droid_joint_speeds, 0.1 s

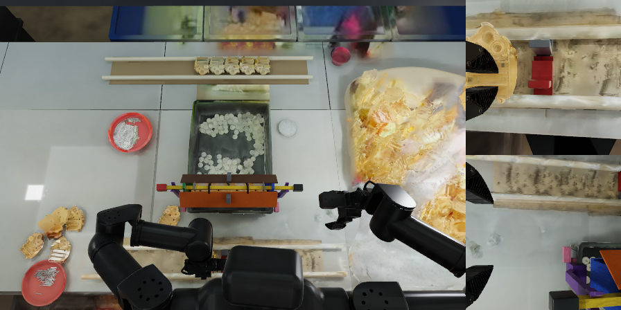R joints -77 -89 97 -138 -19 40 52, 288 -284 209, 0 26 -96, 100 0 0, 78. L joints -56 44 -106 -133 86 78 46, 111 157 60, 0 0 -100, -100 -2 0, 17. Camera 74 59 1389, 35 0 -94, 0 -100 0

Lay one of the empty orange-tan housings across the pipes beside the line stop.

[0.00, 0.00, 0.00, 0.00, 0.00, 0.00, 0.00, 0.25, -0.29, -0.12, -0.38, 0.02, 0.12, -0.28, 0.04, 1.00]
